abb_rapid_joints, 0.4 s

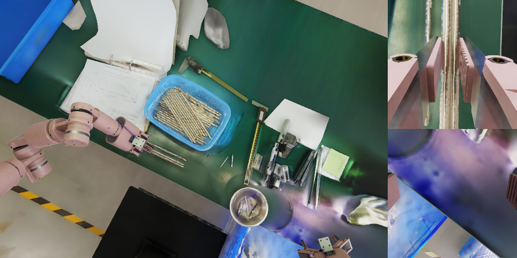R joints -72 53 120 -130 56 136 -17, 393 -437 134, 32 0 -95, 65 -73 22, 81. L joints -122 -81 122 -105 -47 98 26, 414 181 65, 1 -40 -91, -100 -2 0, 14. Camera 354 -33 1045, 20 10 -98, 44 -90 0
T_ROB_R: MoveAbsJ [-71.6,52.9,119.9,-129.6,56.5,135.5,-16.8], vmax, fine, tool0;
T_ROB_R: g_MoveTo 81.4;
T_ROB_L: MoveAbsJ [-122.5,-81.3,121.8,-105.4,-46.6,97.6,26.0], vmax, fine, tool0;
T_ROB_L: g_MoveTo 13.5;

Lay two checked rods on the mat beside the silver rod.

T_ROB_L: MoveAbsJ [-120.5,-81.5,122.6,-103.0,-45.1,94.8,28.7], vmax, fine, tool0;
T_ROB_L: g_MoveTo 0.0;
